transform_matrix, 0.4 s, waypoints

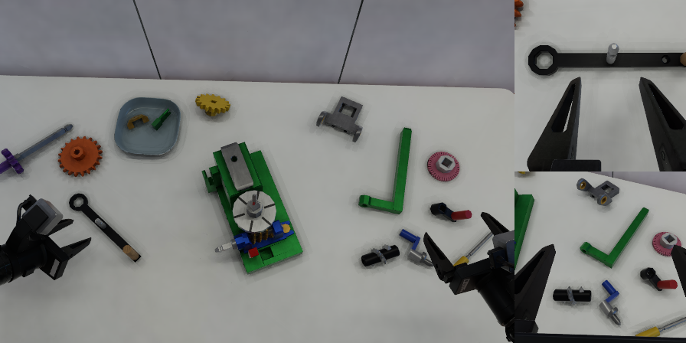R 262 -293 208, 88 32 -35, 34 -94 -1, 96. L 277 339 66, 55 -45 -70, -63 -77 0, 49. Camera 71 4 894, 38 1 -93, 3 -100 0
right matrix: 0.333 0.343 0.878 0.262 0.114 -0.939 0.324 -0.293 0.936 -0.007 -0.352 0.208; gripper: 0.096
left matrix: 0.540 -0.633 0.554 0.277 -0.444 -0.774 -0.451 0.339 0.715 -0.003 -0.699 0.066; gripper: 0.049

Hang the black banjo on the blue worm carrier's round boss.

right matrix: 0.333 0.342 0.879 0.262 0.114 -0.940 0.322 -0.293 0.936 -0.007 -0.352 0.208; gripper: 0.097
left matrix: 0.546 -0.632 0.549 0.305 -0.437 -0.775 -0.457 0.312 0.714 0.010 -0.700 0.026; gripper: 0.040
